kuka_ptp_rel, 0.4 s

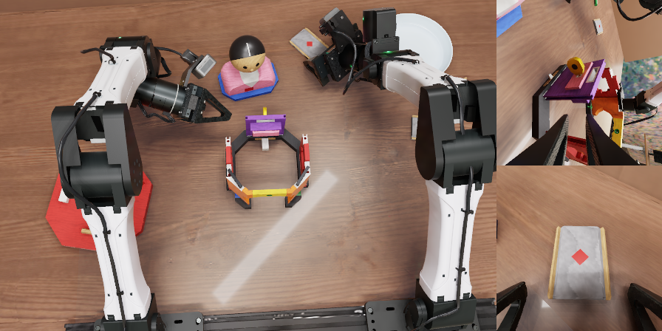R joints 4 139 95 -4 -28 -26, 584 -135 18, 59 48 -65, 63 -77 1, 92. L joints -2 137 107 -80 62 43, 400 93 98, -18 -89 -42, -42 -32 85, 17. Camera 30 52 850, 33 0 -94, -6 -100 -2

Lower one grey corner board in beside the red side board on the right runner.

R: PTP_REL {A1 -0.03, A2 0.15, A3 0.14, A4 -0.04, A5 -0.02, A6 -0.01}
R: GRIP(93.2)
L: GRIP(17.0)
